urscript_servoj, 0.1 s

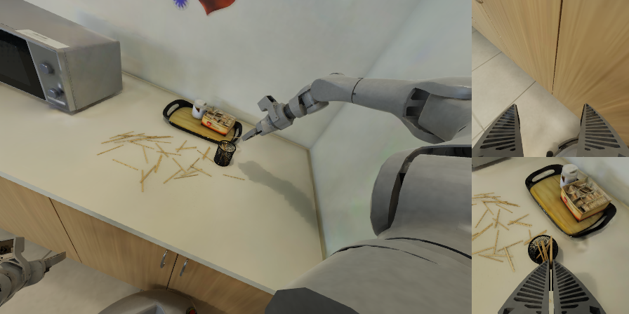R joints 93 -75 -163 -83 86 -38 21, 582 -510 188, 47 14 -87, 26 -96 -1, 3. L joints 67 1 0 -102 -1 54 -1, 454 224 -177, 53 -2 -85, -2 -100 1, 119. Base. Head -33 45. Camera 61 -10 640, 57 -54 -62, -45 -84 32
servoj([1.6152, -1.3092, -2.8508, -1.4557, 1.4989, -0.6623, 0.3719]) # right
rq_move(248) # right
servoj([1.1664, 0.0180, 0.0056, -1.7876, -0.0130, 0.9365, -0.0198]) # left
rq_move(2) # left
set_base([0.000, 0.000, 0.0000])
set_head([-0.5829, 0.7918])

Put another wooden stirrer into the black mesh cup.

servoj([1.5337, -1.2300, -2.7073, -1.4483, 1.6827, -0.8526, 0.2095]) # right
rq_move(252) # right
set_base([0.000, 0.000, -0.0002])
set_head([-0.5828, 0.7905])
